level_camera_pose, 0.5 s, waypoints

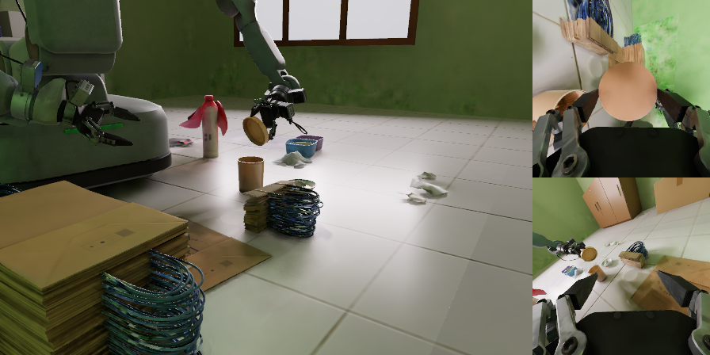R -294 168 901, 92 32 20, 8 36 -93, 101. L -30 215 1158, -34 34 -88, -25 -93 -26, 91. Camera 413, 0 29 96, 100 0 0
R427542475592532520508536407101 L493554540466534412475407474091

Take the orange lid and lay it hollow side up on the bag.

R444541488585513551541543420101 L471544513469494405515401501080
